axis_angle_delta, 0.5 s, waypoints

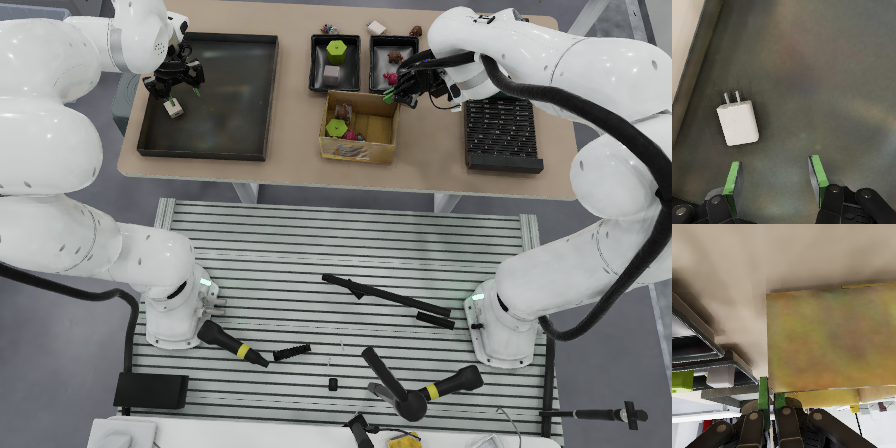R 471 -95 93, 5 64 -77, -100 8 0, 4. L 458 431 67, 0 2 -100, 50 -87 -1, 58. Camera -203 7 988, 34 1 -94, 5 -100 0

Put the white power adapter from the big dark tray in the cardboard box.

right position: 0.0 0.0 0.0; rotation: -0.24 0.77 0.59 0.1; gripper: 0.0
left position: 0.3 4.9 -1.4; rotation: -0.20 -0.02 0.98 4.6; gripper: 5.8
